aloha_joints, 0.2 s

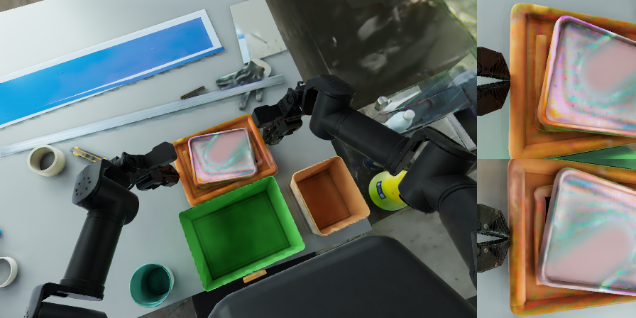R joints -35 -27 50 -61 20 11 62, 456 -171 45, -2 33 -94, 100 5 0, 1. L joints -27 27 -42 -70 -21 17 -62, 440 143 44, 3 -41 -91, -100 -6 0, 2. Camera 167 31 986, 26 -9 -96, -33 -94 0
[-0.472, 0.475, -0.734, -1.216, -0.372, 0.300, -1.079, 0.02, -0.614, -0.471, 0.881, -1.063, 0.346, 0.200, 1.088, 0.01]

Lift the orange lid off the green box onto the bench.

[-0.480, 0.447, -0.742, -1.153, -0.368, 0.255, -1.052, 0.01, -0.623, -0.434, 0.889, -0.985, 0.342, 0.147, 1.056, 0.01]
